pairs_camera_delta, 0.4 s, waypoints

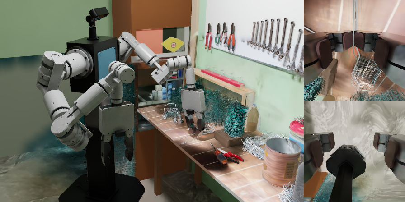R -161 280 1503, -3 94 35, -88 14 -45, 101. L 268 204 1908, 14 96 24, -60 -11 79, 13. Camera 869, 0 -94 -34

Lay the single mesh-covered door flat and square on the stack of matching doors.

R: position x=-2 y=+1 z=-1 | L: position x=+5 y=+0 z=+3 grip=-1
